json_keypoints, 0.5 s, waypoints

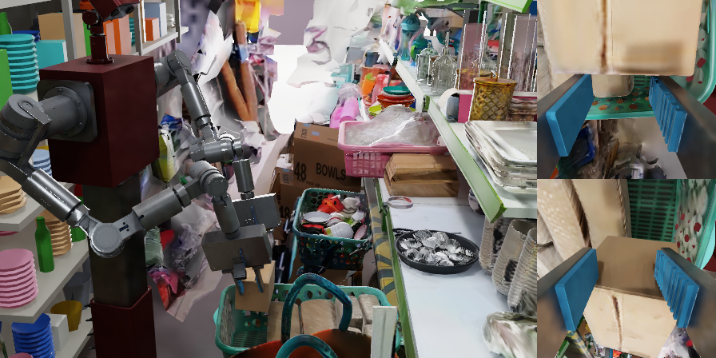R 434 -155 35, 16 27 -95, -96 -16 -21, 41. L 408 -3 30, 25 -19 -95, -96 -17 -22, 41. Base. Camera 858 -1404 792, -27 90 -34, 96 29 0
{"right": {"points": [414.2, -187.0, 148.5, 463.3, -149.5, 41.1, 404.2, -159.5, 28.1]}, "left": {"points": [377.6, 20.0, 143.7, 378.3, -8.5, 23.1, 437.1, 1.7, 36.6]}, "base": [0.0, 0.0, 0.000]}

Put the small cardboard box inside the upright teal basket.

{"right": {"points": [412.2, -189.5, 125.5, 457.2, -149.6, 17.5, 399.8, -163.2, 5.3]}, "left": {"points": [362.4, 14.2, 120.9, 364.2, -14.2, 0.5, 421.2, -0.3, 13.0]}, "base": [0.1, 0.2, 0.000]}
